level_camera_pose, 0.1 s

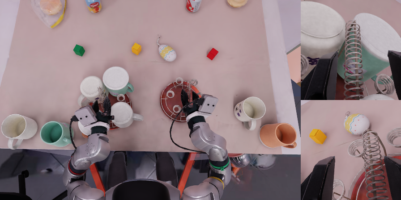R 152 682 207, -13 34 93, 90 44 -4, 41. L -152 681 175, -6 34 94, 87 -44 22, 41. Camera 853, 2 97 26, 100 -2 0
R538671302487534593590544496041 L462670294494534594587456522041

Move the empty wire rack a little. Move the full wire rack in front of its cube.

R538673306487534593590544496042 L461673298493534594587456522042
